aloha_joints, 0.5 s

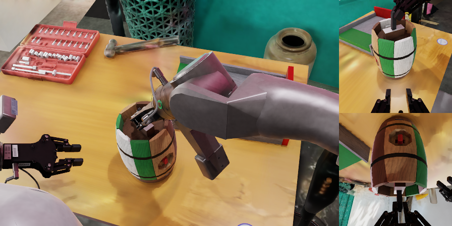R joints 74 53 -91 -119 -96 -43 16, 403 -34 204, 40 53 -75, -80 59 -1, 9. L joints -69 73 122 -116 -52 -13 -2, 334 106 129, 41 -78 -47, -88 -47 0, 28. Camera 12 -202 725, 60 17 -78, 19 -98 -8
[-1.208, 1.272, 2.124, -2.027, -0.905, -0.222, -0.037, 0.39, 1.293, 0.931, -1.593, -2.071, -1.669, -0.743, 0.271, 0.13]

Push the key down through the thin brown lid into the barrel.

[-1.208, 1.272, 2.124, -2.027, -0.905, -0.222, -0.037, 0.38, 1.277, 0.924, -1.609, -2.055, -1.688, -0.730, 0.268, 0.00]
